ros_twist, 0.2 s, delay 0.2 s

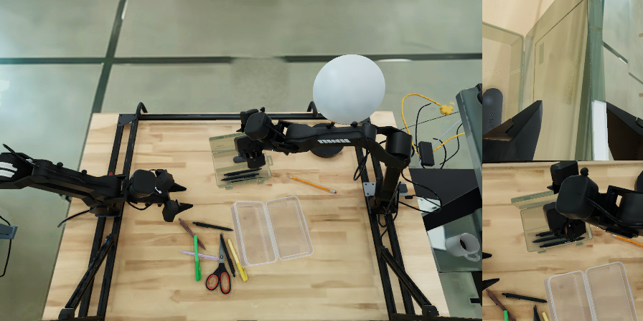R 201 16 144, 46 60 -65, 74 14 66, 41. L 24 203 46, 11 -81 -57, 84 38 -38, 80. Camera -299 19 1005, 43 0 -90, -1 -100 0

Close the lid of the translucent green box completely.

right_twist: {linear: {x: -0.126, y: -0.026, z: -0.035}, angular: {x: -0.11, y: 0.63, z: -0.02}}
right_gripper: {position: 0.044}
left_twist: {linear: {x: 0.000, y: 0.000, z: 0.000}, angular: {x: 0.00, y: 0.00, z: 0.00}}
left_gripper: {position: 0.080}
